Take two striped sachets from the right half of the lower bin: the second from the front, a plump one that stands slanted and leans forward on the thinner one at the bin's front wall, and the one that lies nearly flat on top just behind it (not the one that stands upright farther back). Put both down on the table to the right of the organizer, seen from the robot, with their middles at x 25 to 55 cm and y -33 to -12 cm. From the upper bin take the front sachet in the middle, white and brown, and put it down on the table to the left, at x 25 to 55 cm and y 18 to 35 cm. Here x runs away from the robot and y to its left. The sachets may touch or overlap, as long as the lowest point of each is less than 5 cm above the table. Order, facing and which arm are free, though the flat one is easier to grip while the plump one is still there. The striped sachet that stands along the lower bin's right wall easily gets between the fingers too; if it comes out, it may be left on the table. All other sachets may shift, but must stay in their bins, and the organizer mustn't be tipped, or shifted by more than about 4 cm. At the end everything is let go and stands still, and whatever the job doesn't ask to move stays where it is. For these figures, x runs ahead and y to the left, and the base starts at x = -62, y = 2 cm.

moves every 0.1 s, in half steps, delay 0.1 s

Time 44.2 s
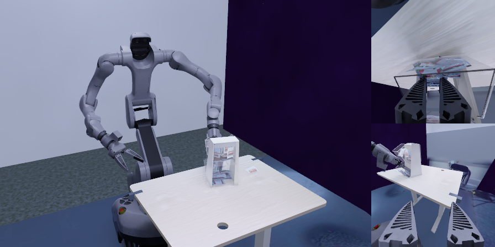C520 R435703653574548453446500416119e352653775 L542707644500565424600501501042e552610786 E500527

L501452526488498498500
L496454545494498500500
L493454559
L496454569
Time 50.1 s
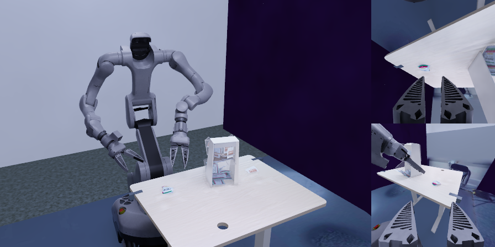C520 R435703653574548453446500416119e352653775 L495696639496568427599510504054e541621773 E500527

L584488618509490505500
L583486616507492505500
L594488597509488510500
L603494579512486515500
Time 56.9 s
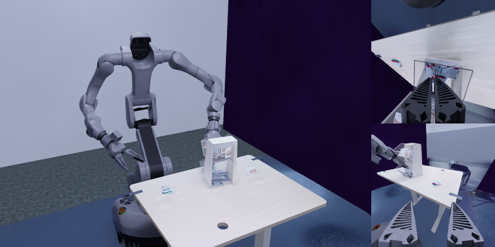C520 R435703653574548453446500416119e352653775 L538701651493571429593530521006e553610790 E500527

L503494497
L503494497
L503494497
L503494497
L503496499
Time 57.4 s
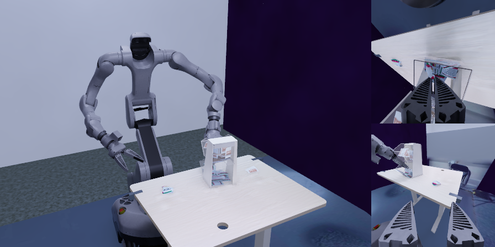C520 R435703653574548453446500416119e352653775 L539700651493570429593530521006e553610791 E500527

hold
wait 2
L498488506494500500500
L494478511488500498500
L491472529485500494500
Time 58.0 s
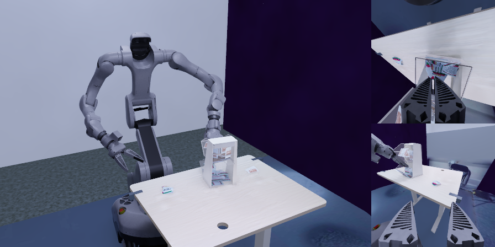C520 R435703653574548453446500416119e352653775 L538697650494568427593531520006e554610793 E500527

L487466540483500494500
L487468559493500495500
L486470572
L478474564500492504500
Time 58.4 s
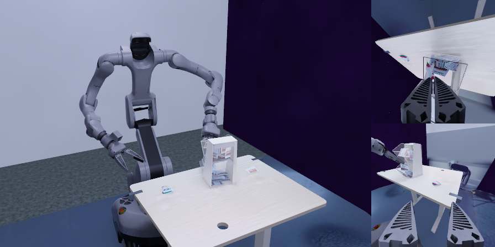C520 R435703653574548453446500416119e352653775 L535688658495561421593531518005e556606805 E500527

L471484555498486510500
L456496544498480518500
L449500534497474526500e484540537
L434508512496470528500e471582521
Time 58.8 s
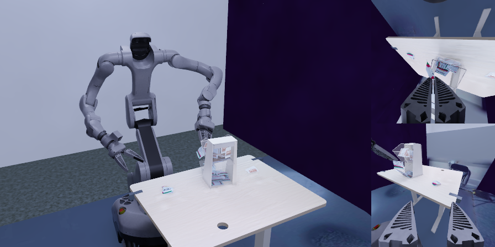C520 R435703653574548453446500416119e352653775 L529682667499558418587540527005e555603813 E500527

L413528500497470531500
L407518470493472531500
L410512454491470531500
L428514435490474526500
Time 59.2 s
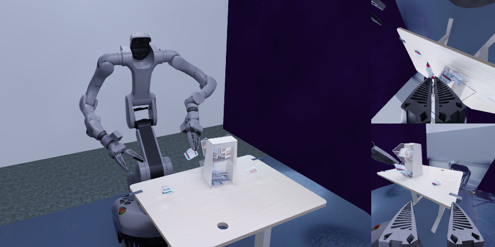C520 R435703653574548453446500416119e352653775 L513687665504556417570558543005e547622812 E500527

L443518424492478523500
L467526409494482517500
L482530398495486513500
L491528390496486511500
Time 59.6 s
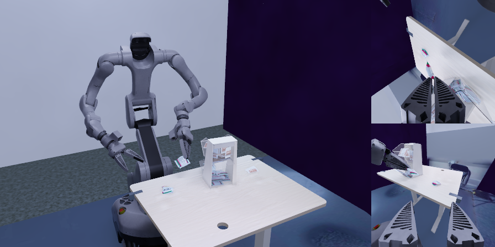C520 R435703653574548453446500416119e352653775 L503693650509554416553569549005e534639799 E500527

L495528387496488511500
L495530387496488511500
L495532387496488511500
L489532396496490511500
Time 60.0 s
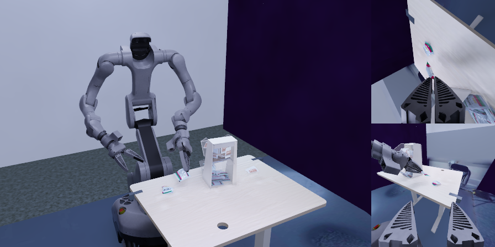C520 R435703653574548453446500416119e352653775 L504701629512553416543574552005e523642781 E500527

L489532402496490511500
L490532435498494506500
L490528464
L493524485
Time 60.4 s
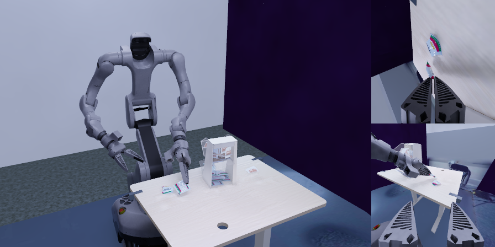C520 R435703653574548453446500416119e352653775 L503709614514552416536577553005e513639765 E500527

L493518491
L494510493
L495504496
L494500498
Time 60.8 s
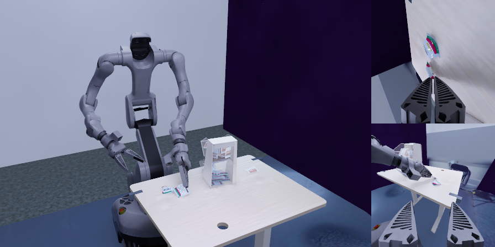C520 R435703653574548453446500416119e352653775 L503712612514552416536577553005e511638762 E500527

L494500498
L494500498
L494500498
hold
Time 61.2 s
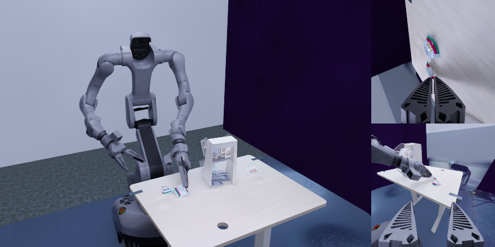C520 R435703653574548453446500416119e352653775 L502712612514552416536577553005e511638762 E500527

hold
hold
hold
L503500503500500500514
L504500506500500500508
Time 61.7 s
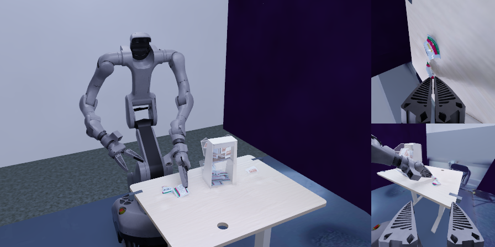C520 R435703653574548453446500416119e352653775 L502712612514552416536577553007e511638762 E500527

L507494515500500500516
L508488524500500500512
L507474534502500501508
L503462539
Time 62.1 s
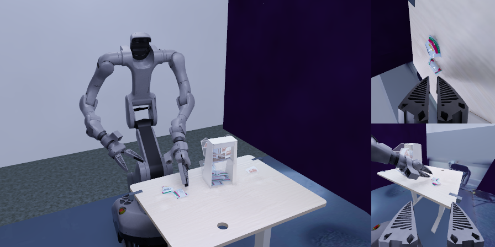C520 R435703653574548453446500416119e352653775 L502708615514551415536577553025e514640767 E500527

L492440540
L485426539
L489434530
L496450522
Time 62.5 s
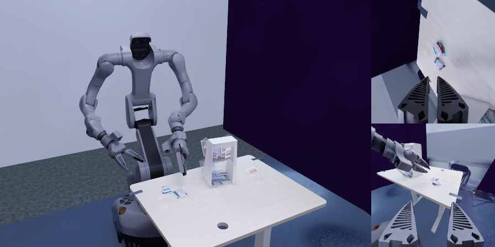C520 R435703653574548453446500416119e352653775 L499696622513552416535577553025e517642774 E500527

L501474513
L507492505
L509500503
L510500502
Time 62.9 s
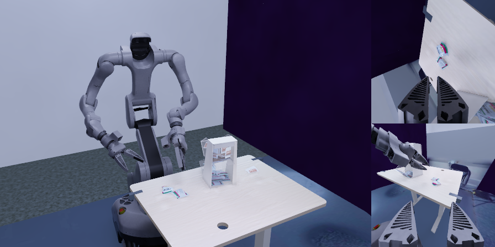C520 R435703653574548453446500416119e352653775 L498692623513552416535577553025e519642775 E500527

L510500502
L510500502
L506500502
hold
hold
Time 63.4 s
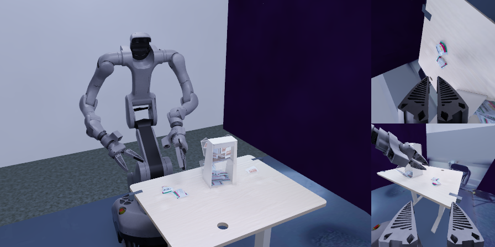C520 R435703653574548453446500416119e352653775 L499692624514552416536577553025e519642776 E500527

hold
hold
hold
hold
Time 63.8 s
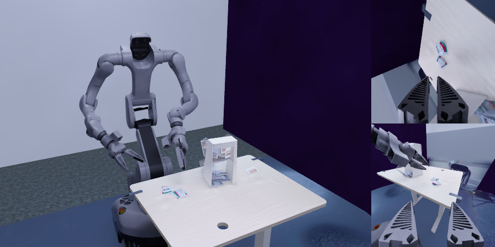C520 R435703653574548453446500416119e352653775 L499692624514552416536577553025e519642776 E500527

hold
hold
hold
hold
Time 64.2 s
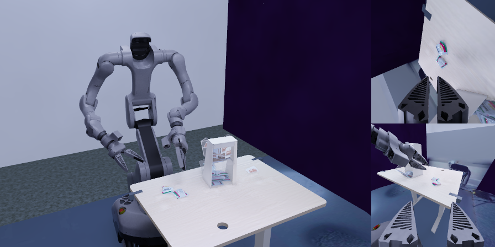C520 R435703653574548453446500416119e352653775 L499692624514552416536577553025e519642776 E500527

hold
hold
hold
hold
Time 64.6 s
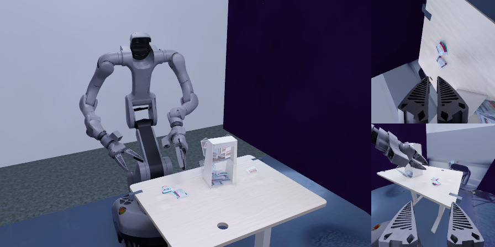C520 R435703653574548453446500416119e352653775 L499692624514552416536577553025e519642776 E500527

done
